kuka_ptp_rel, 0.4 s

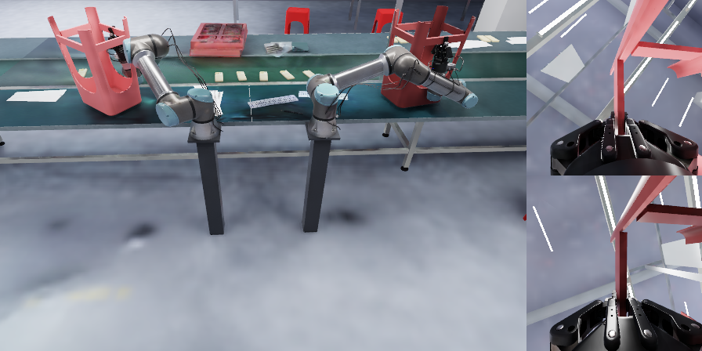R joints 5 -19 45 -301 -83 10, 224 -921 1145, 12 10 99, 96 26 -14, 18. L joints 123 -25 61 -300 -80 18, 431 799 1146, -2 20 98, -78 61 -14, 18. Camera -1540 59 1745, 77 -3 -64, -4 -100 0

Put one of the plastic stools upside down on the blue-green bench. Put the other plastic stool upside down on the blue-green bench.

R: PTP_REL {A1 0.18, A2 0.08, A3 -0.10, A4 0.04, A5 -0.42, A6 -0.26}
R: GRIP(0.0)
L: GRIP(0.4)
